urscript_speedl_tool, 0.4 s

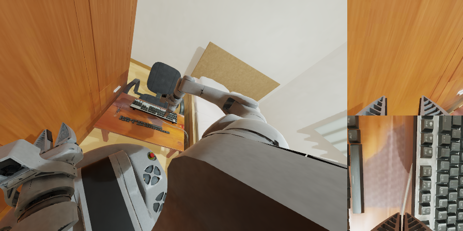R 171 581 562, 0 99 13, 9 -13 99, 2. L -252 402 184, -55 36 75, 70 -30 65, 35. Base. Head -43 54. Camera 687, 29 67 68, 92 -39 0

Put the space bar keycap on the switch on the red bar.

speedl(in_tool([0.063, -0.151, 0.040, -0.05, -0.02, -0.02]), a=5) # right
rq_move(255) # right
speedl(in_tool([0.000, 0.000, 0.000, 0.00, 0.00, 0.00]), a=5) # left
rq_move(179) # left
set_base([0.000, 0.000, 0.000])
set_head([0.00, 0.00])
